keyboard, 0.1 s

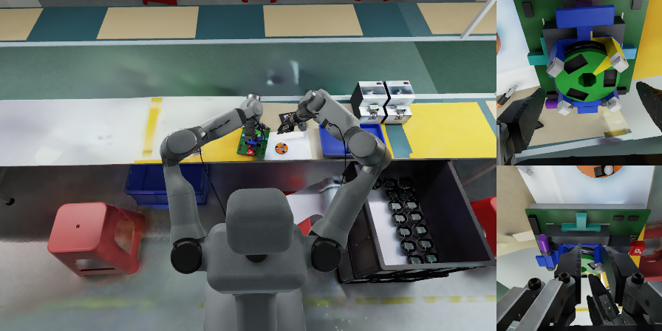R 151 1118 797, -51 86 10, -20 0 -98, 22. L 27 1136 817, 7 93 36, -98 -1 20, 78. Camera 1257, 0 88 47, 100 0 0

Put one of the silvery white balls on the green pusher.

R> d2 f8 k1 l4 x1 L> f1 x1
